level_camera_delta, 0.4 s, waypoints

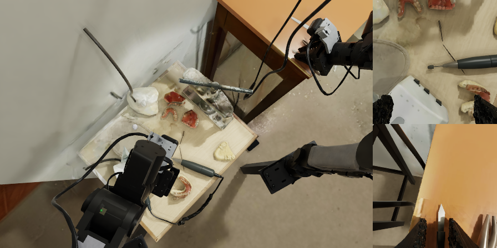R 335 641 337, -56 73 39, 58 1 82, 22. L -69 615 23, 18 91 36, 89 1 -45, 73. Camera 775, 0 98 20, 100 0 0

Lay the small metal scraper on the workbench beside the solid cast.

R502504500499501498493 L501500500500500500501
